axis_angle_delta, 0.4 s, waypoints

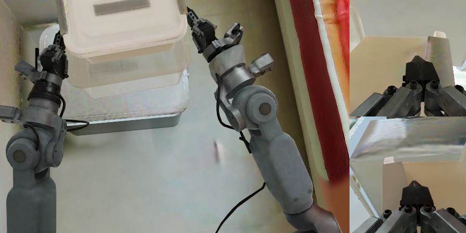R 640 -75 556, 91 42 -5, -5 0 -100, 0. L 617 205 555, 97 -24 -5, 7 7 100, 0. Camera 147 0 1337, 28 -3 -96, -11 -99 0

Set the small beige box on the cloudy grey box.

right position: 0.2 1.4 -1.2; rotation: 0.12 0.55 0.82 1.5
left position: 0.4 -1.2 -1.2; rotation: 0.04 0.39 -0.92 1.6
